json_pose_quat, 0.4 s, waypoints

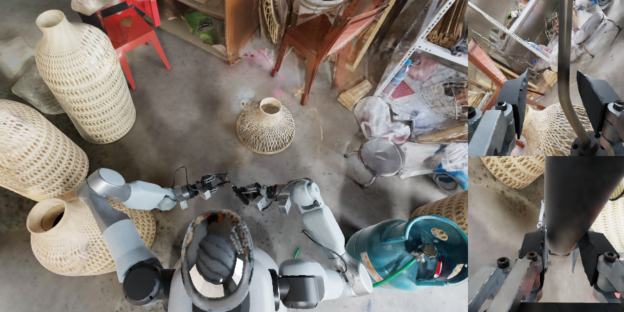R 350 -46 498, 14 88 -44, 50 32 80, 26. L 447 -2 430, 37 -93 -1, -55 -21 -81, 41. Camera 10 -22 1554, 44 -1 -90, 0 -100 1
{"right": {"position": [0.350, -0.046, 0.498], "rotation": [0.079, -0.261, -0.809, -0.521], "gripper": 0.026}, "left": {"position": [0.447, -0.002, 0.430], "rotation": [0.087, 0.344, -0.621, 0.699], "gripper": 0.041}}

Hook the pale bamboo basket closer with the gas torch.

{"right": {"position": [0.351, -0.047, 0.499], "rotation": [0.076, -0.261, -0.807, -0.524], "gripper": 0.000}, "left": {"position": [0.445, -0.001, 0.427], "rotation": [0.089, 0.346, -0.625, 0.694]}}
